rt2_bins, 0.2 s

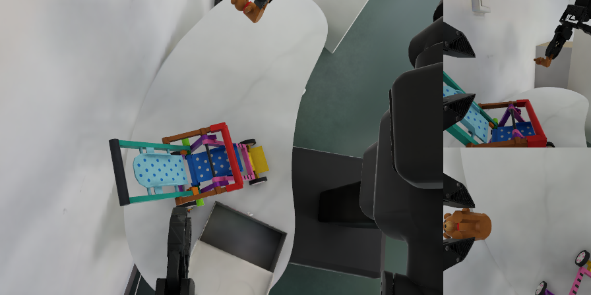R 341 -392 329, 42 21 -88, 39 83 39, 42. L 401 171 401, 19 -93 -32, -10 31 -95, 52. Camera 329 160 963, 5 -23 -97, -98 -21 0

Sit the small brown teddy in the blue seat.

0 128 141 134 132 123 136 255 125 128 128 135 121 123 132
